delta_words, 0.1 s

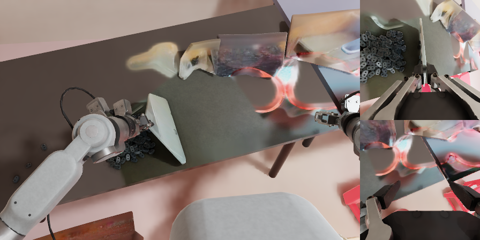R 472 967 590, 9 77 64, 99 -1 -13, 100. L -87 953 548, 37 78 51, 81 -53 23, 5. Camera 1098, 0 86 51, 100 0 0

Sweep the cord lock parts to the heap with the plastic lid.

R right 0 tipaway 0 L left 36 up 2 near 10 tipnear 1 tipleft 3 close 5
